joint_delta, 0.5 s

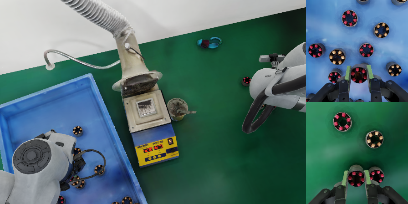R joints -11 26 -7 -126 13 162 -16, 565 -496 44, 17 -3 -98, -19 -98 0, 34. L joints 9 9 -15 -149 27 165 -50, 466 231 69, 17 6 -98, 33 -94 0, 34. Camera 184 39 893, 49 -14 -86, -28 -96 0

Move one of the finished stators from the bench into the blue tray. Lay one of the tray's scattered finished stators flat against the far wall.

R524419479480469439521466 L513491495540425456571466
